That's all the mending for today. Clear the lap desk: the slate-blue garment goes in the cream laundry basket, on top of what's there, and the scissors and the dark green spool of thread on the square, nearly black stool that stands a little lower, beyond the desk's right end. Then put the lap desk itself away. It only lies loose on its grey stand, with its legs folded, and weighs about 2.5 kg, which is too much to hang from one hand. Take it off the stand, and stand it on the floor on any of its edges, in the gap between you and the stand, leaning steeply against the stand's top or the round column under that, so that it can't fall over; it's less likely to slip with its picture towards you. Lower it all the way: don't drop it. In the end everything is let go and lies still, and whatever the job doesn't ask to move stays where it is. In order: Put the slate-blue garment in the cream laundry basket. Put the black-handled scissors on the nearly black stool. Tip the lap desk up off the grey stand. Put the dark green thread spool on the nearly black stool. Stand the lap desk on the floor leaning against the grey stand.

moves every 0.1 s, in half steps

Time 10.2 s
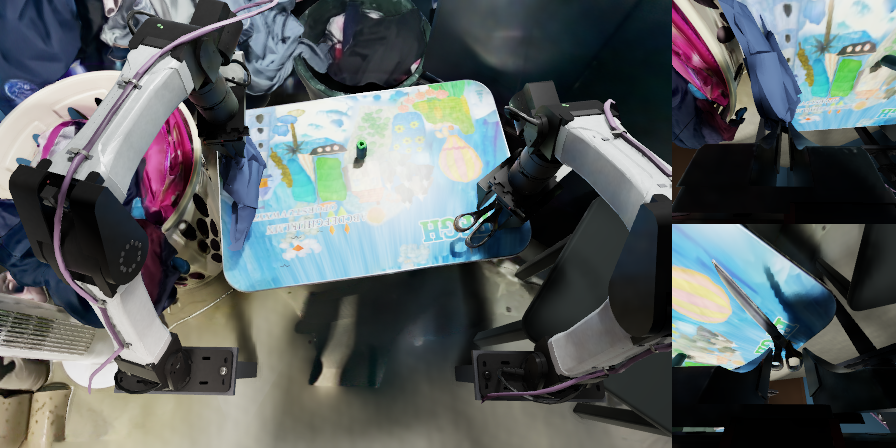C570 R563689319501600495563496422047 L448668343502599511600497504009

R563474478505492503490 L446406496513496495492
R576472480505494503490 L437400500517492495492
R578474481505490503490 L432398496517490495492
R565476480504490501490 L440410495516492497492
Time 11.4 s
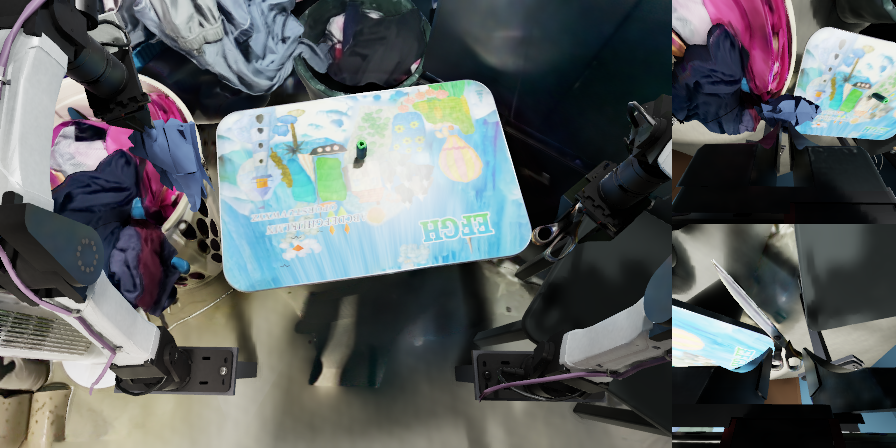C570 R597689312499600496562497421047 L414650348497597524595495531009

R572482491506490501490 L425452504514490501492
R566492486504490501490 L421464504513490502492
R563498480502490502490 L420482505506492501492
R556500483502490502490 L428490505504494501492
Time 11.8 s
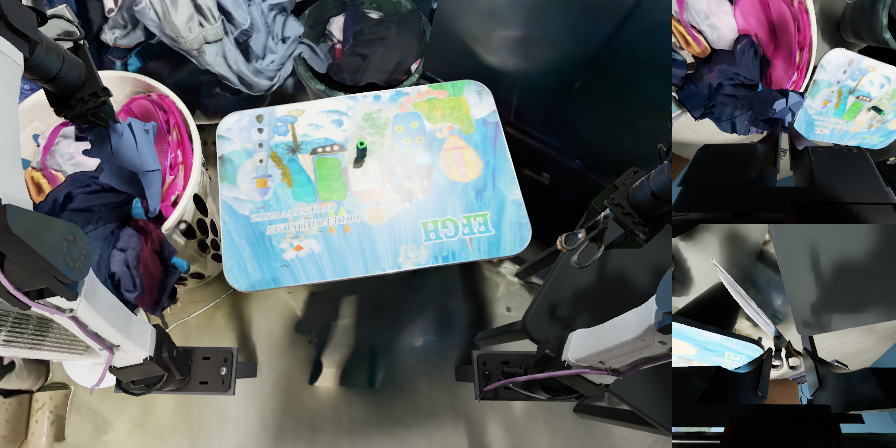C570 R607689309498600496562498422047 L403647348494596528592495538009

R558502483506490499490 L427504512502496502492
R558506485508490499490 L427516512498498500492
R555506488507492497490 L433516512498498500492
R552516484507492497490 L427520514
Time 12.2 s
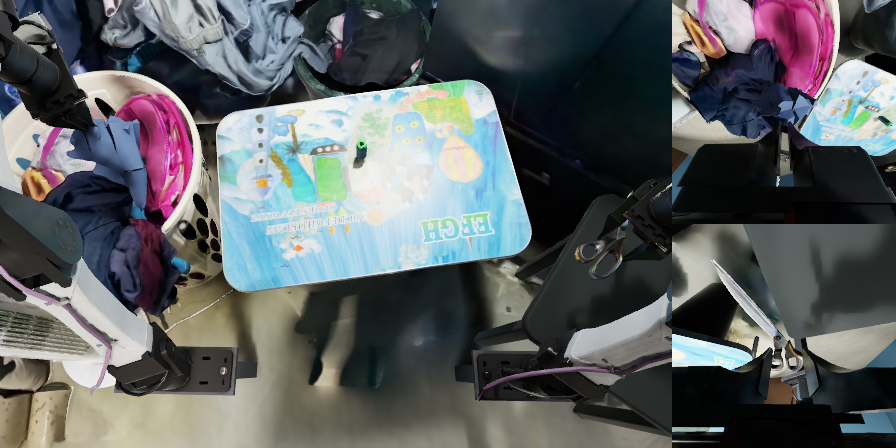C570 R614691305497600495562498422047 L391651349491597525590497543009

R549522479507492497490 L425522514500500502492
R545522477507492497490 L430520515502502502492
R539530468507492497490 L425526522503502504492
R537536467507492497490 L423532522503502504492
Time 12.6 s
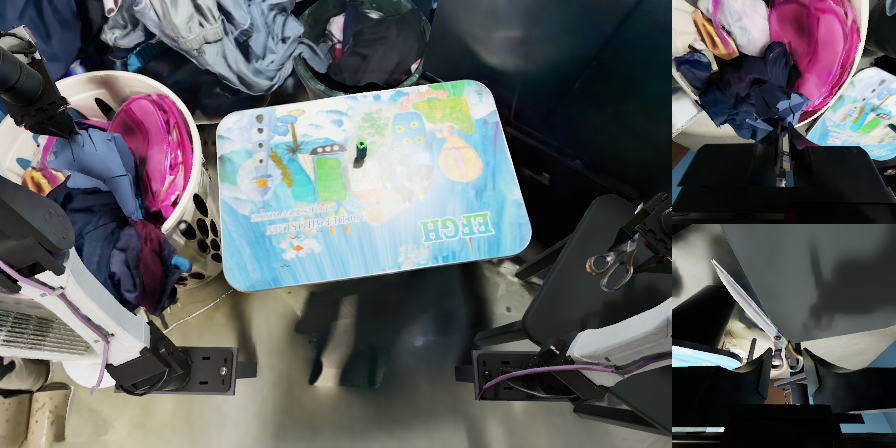C570 R620696299497600495563498422047 L380657348491598520589499546009

R533536467507492497490 L424532526
R535538467507492497490 L420536527505504503492
R533540467507492497490 L418538528505504505492
R532544464507492495490 L416540528507504505492
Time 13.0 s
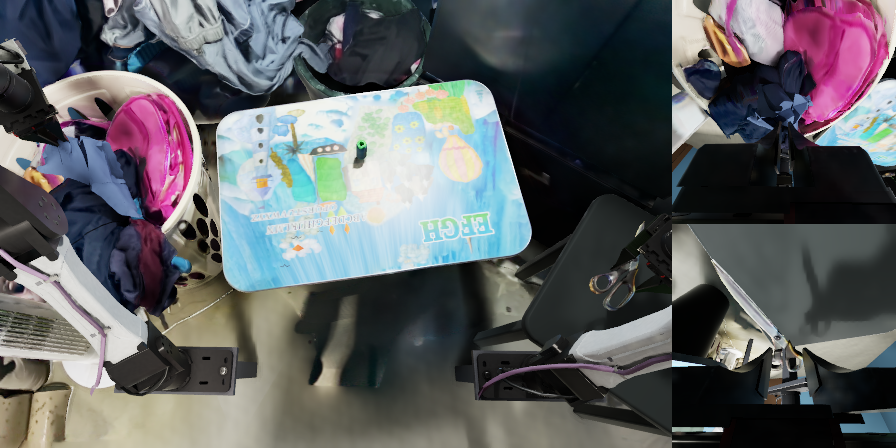C570 R623702292496600495563499422047 L369665350490598516588501547009

R526530477507494495490 L437526524507506505492
R527532481507494495490 L439530523507506505492
R529538480509492494490 L438538526507506505492
R528546474507494495490 L434546527507504505492
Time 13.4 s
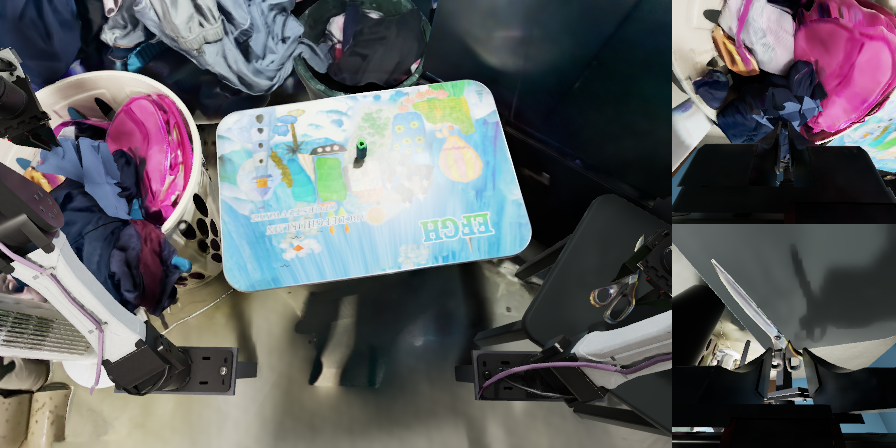C570 R625708287496600496563499422047 L362671351490598516589502546009

R524556473507494495490 L435562522503504504492
R525558483507494495490 L444568518500504500492
R525550491509494492490 L458562514
R524542500509494492490 L472558511500504498492
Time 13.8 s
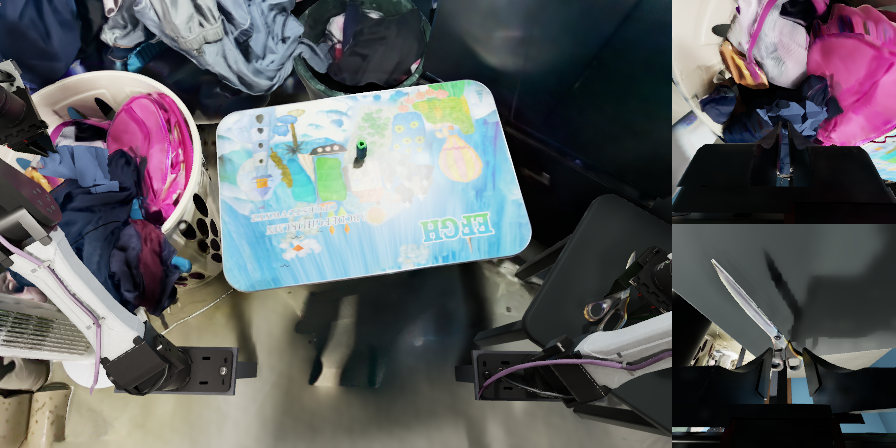C570 R626717282495600495563500423047 L354681353489598514589504546009

R523532506509494492490 L479550508500502498492
R520528509509496492490 L483546509
R516524507507496493490 L485548509499502496492
R513518504507496495490 L485550509
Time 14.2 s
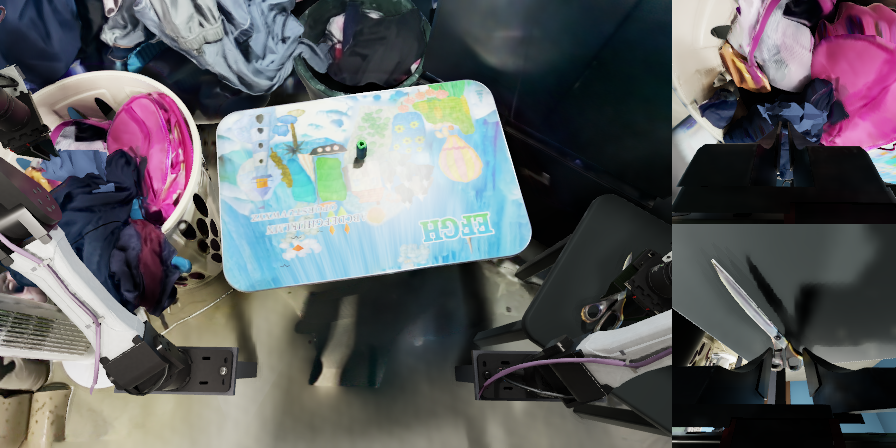C570 R627722283496600496564500423047 L353684352488598513589505546009

R513514504505496495490 L487548508
R513514504505498495490 L492544510
R511514502506498497490 L492538514503502495492
R509514502506498497490 L494540513
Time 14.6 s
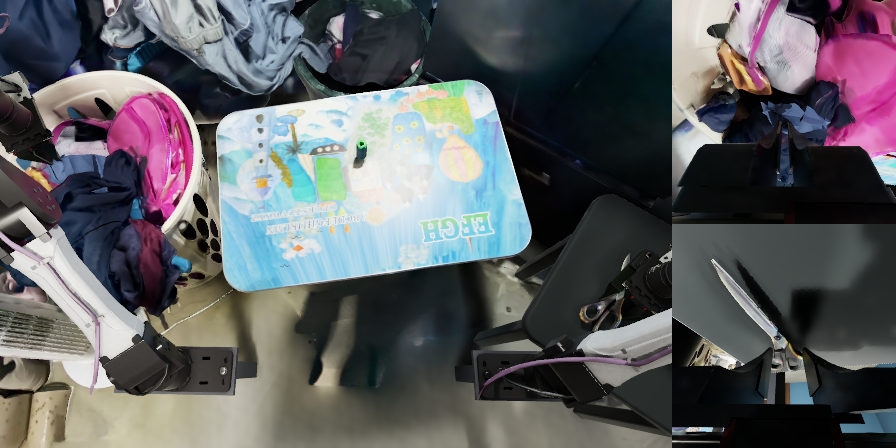C570 R628724283497600497564499423047 L352687352489599512589505546009

R508510501 L494540511
R509506502506498497490 L496536511501502494492
R509502502 L498532511501502494492
R509502502 L498528513503502493492
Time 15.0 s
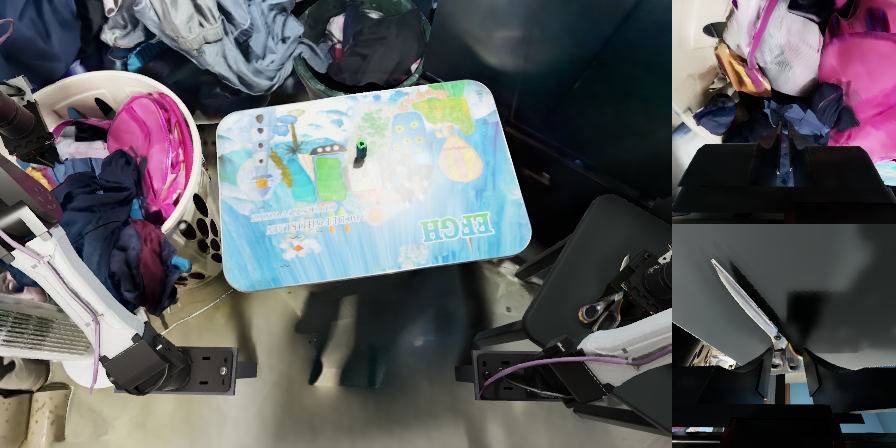C570 R628725283497600497564499423047 L351690352489599510589505545009

R506500501 L499518514505502495492
R506500501 L499514514505502495492
R506500501 L499512514505502495492
R505498503 L501510514506502497492
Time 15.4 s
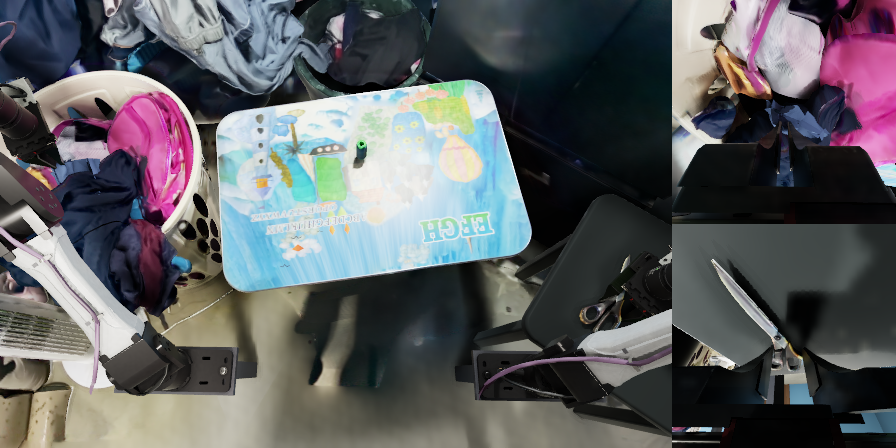C570 R628725282498600497565499424047 L350692352489599510589505545009

R503498506 L504506511506500497492
R501498504 L504502509506500497492
L503502507
L501502506
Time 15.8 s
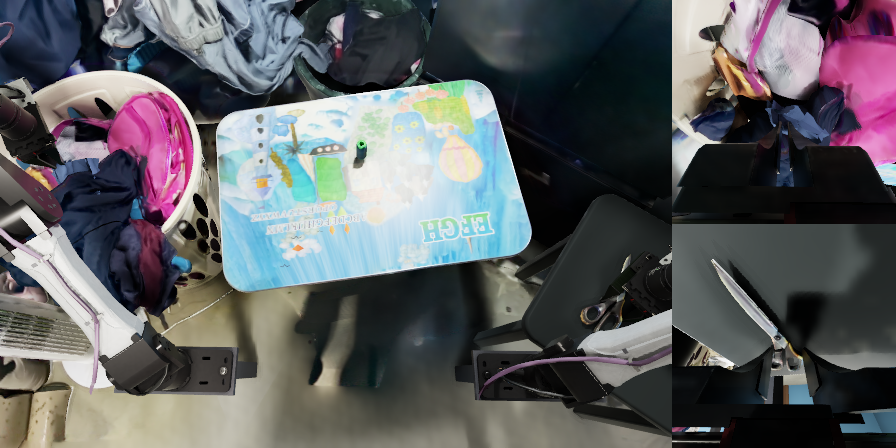C570 R629726282498600498565499424047 L350692352491599511589503545009

R501498504 L503502506
R501498504 L503502506
L503502504
L502500502
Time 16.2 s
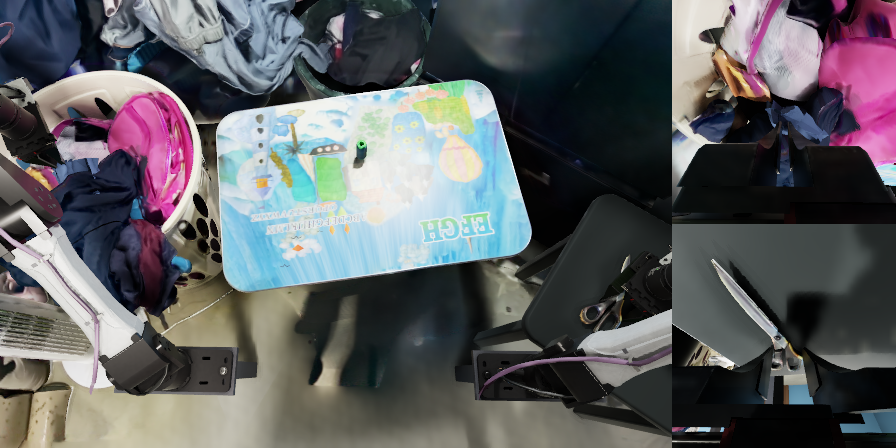C570 R629726283498600498565500424047 L350692353491599512589503545009

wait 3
L504498499
L502496500
L504496499
L504496499
L504496499
L504496497
L502496498
L504496497
L502496498
L504498497
L502496500
L502496498
L502498498
L502498498
L502498498
L502498498
L502498498
hold
hold
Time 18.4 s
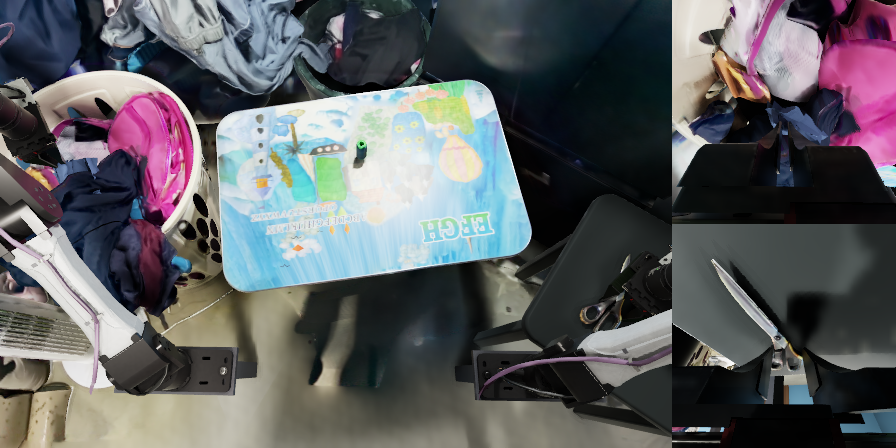C570 R629726283498600498565500424047 L350693353491599512589503546009

R502496500500500500530 L502498500500500500540
R502494500500500500530 L502498500500500500540
R500480500500500500527 L500492498498502500540
R500466500 L497488496498502502540
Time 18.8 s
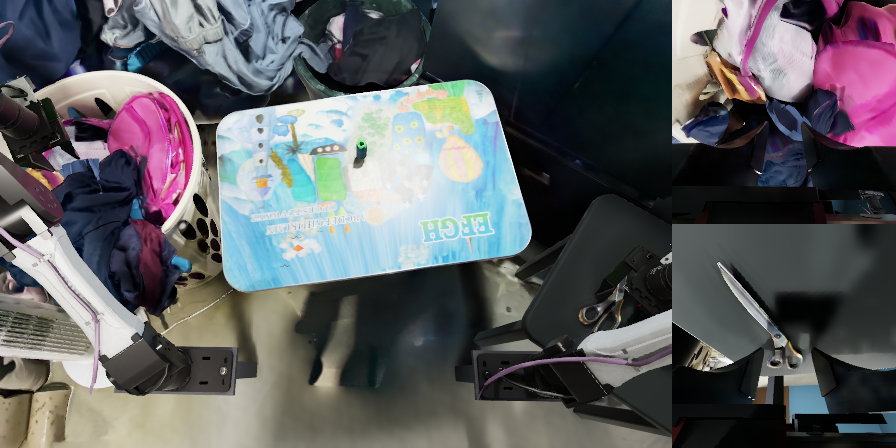C570 R629724283499600499565500424076 L352693355493599514589499546059

R498426498 L495446485499502508536
R493392495 L493406473502500512519
R478404512497494505500 L496380466505500513500
R458432526495486507500 L497362464507500515500
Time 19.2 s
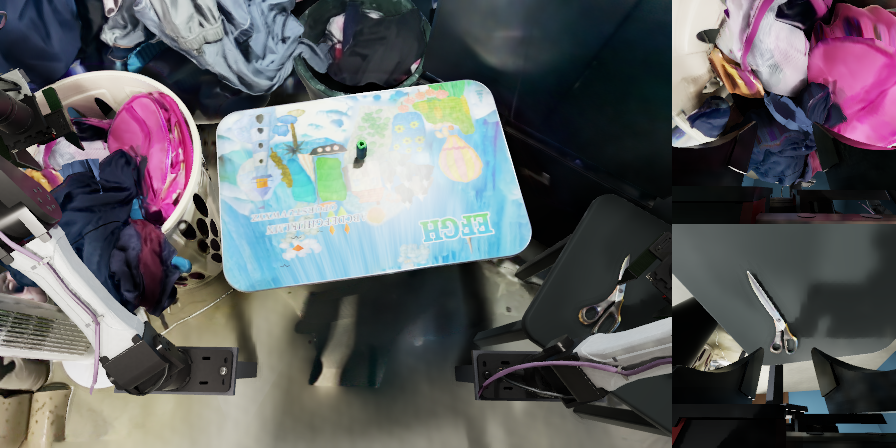C570 R632710286505600503566499425076 L353685354492598517589499545086

R438466530494484511500 L497374462505500515500
R429480532492482514500 L523408469501506516500
R439474532496486509500 L547436477497514519500
R446470537499488504500 L566450484498520521500
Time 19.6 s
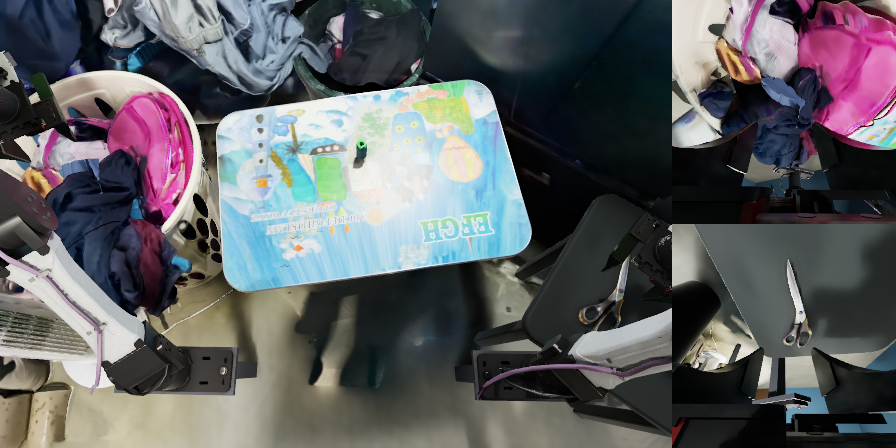C570 R624706293502600502575500433076 L362673351492598520591499541086

R460476524499492504500 L539458493500516522500
R460478524499492504500 L524456496505514529494
R456476526499492504500 L519460492510514533494
R447470534501488504500 L530460484509516535495
